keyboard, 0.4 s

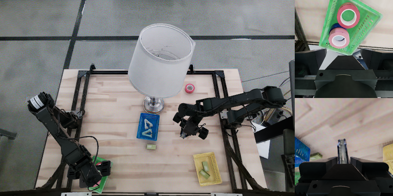R 186 960 233, -36 83 -44, 84 7 -54, 23. L -268 938 26, 3 94 -33, 100 1 10, 78. Camera 1052, -1 91 42, 100 1 0

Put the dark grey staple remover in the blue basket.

R> a21 r5 w6 k1 e6 j1 x23
